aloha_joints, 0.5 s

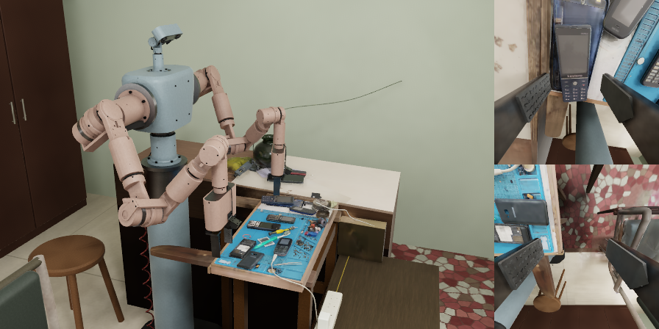R joints -53 65 91 -104 31 139 10, 428 -415 117, 2 1 -100, -2 -100 -1, 82. L joints -118 -114 124 -94 2 131 -53, 420 189 66, -1 0 -100, 24 -97 -1, 67. Camera 948 -1612 858, -32 88 -34, 94 35 0
[-2.064, -1.982, 2.156, -1.640, 0.032, 2.283, -0.918, 0.81, -0.921, 1.138, 1.580, -1.809, 0.540, 2.424, 0.169, 1.00]

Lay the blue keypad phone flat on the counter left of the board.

[-2.039, -1.955, 2.155, -1.605, 0.030, 2.212, -0.916, 0.80, -0.921, 1.138, 1.580, -1.809, 0.540, 2.424, 0.169, 1.00]
